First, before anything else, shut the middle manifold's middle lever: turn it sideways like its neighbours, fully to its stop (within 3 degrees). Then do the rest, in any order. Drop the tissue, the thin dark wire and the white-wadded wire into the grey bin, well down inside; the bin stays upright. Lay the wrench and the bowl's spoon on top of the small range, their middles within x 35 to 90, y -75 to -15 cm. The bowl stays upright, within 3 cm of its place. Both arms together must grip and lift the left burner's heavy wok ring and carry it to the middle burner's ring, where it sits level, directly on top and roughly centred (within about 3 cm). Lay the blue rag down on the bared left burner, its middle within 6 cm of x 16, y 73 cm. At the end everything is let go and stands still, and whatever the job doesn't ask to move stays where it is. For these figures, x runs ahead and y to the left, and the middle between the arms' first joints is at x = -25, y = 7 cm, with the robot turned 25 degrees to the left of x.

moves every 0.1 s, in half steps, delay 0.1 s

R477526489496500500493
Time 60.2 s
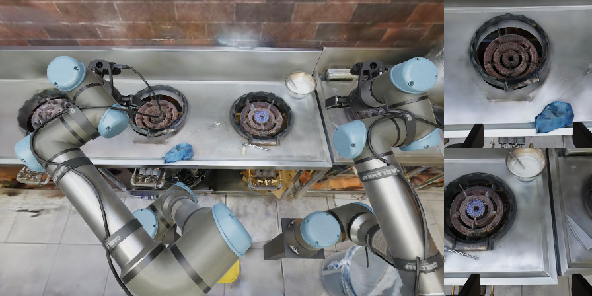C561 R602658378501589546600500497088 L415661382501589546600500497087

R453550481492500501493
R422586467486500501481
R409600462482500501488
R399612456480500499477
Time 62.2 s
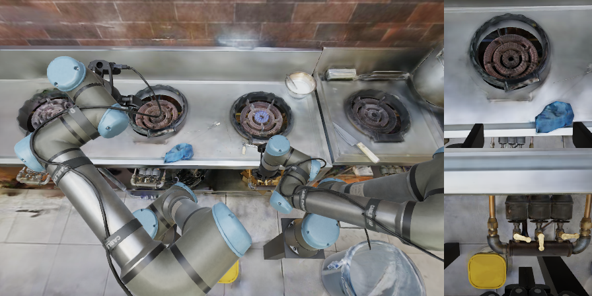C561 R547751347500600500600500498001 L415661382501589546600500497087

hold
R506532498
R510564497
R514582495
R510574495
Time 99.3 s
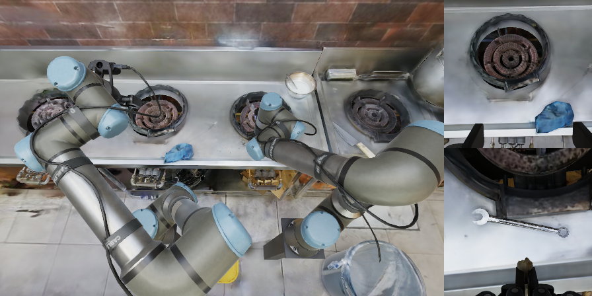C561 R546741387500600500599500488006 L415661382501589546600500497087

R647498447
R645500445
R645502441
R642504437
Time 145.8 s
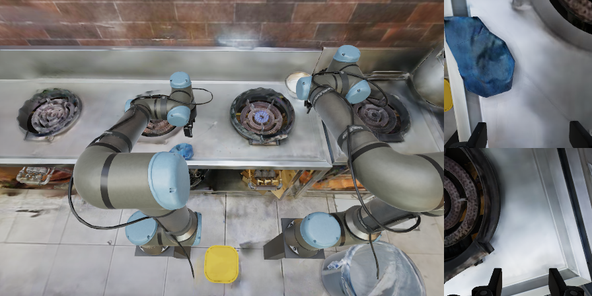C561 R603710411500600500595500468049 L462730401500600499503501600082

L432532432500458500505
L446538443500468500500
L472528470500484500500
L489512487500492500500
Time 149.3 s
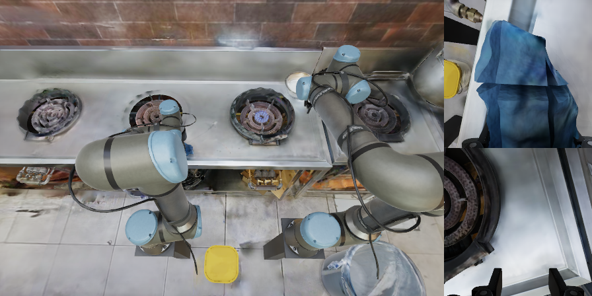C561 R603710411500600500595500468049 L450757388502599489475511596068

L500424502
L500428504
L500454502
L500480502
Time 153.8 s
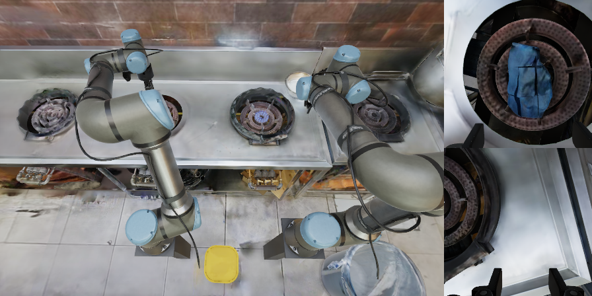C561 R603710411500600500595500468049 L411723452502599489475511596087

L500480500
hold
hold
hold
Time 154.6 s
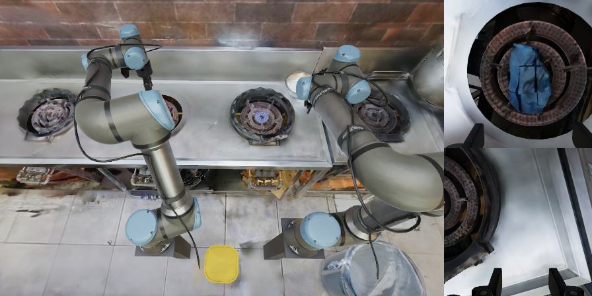C561 R603710411500600500595500468049 L411720452502599489475511596087

hold
hold
hold
hold
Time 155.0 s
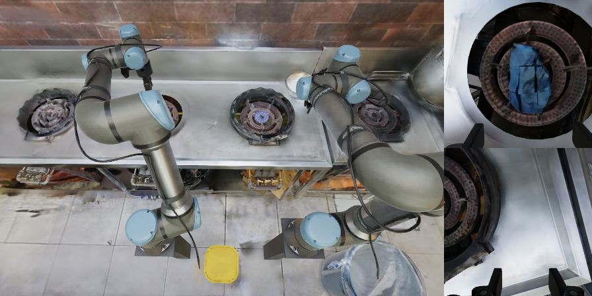C561 R603710411500600500595500468049 L411720452502599489475511596087

hold
hold
hold
hold
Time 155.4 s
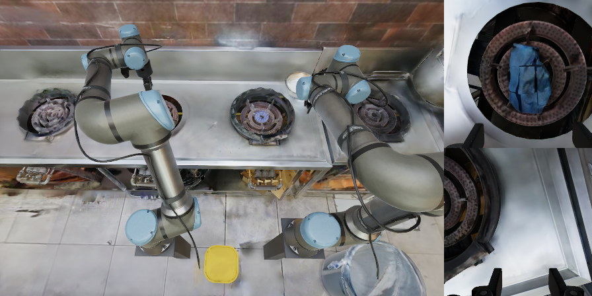C561 R603710411500600500595500468049 L411720452502599489475511596087

done
